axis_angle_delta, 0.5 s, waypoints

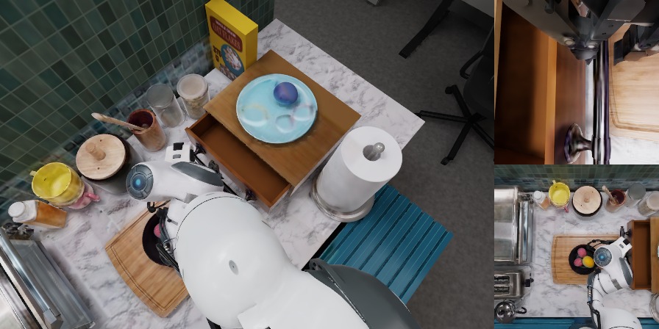R 486 -200 80, 1 -41 -91, 0 91 -41, 28. Camera 226 -72 943, 25 -25 -93, -72 -69 0

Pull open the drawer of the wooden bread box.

position: -0.2 4.8 0.2; rotation: -0.96 0.22 0.14 0.6; gripper: 5.4
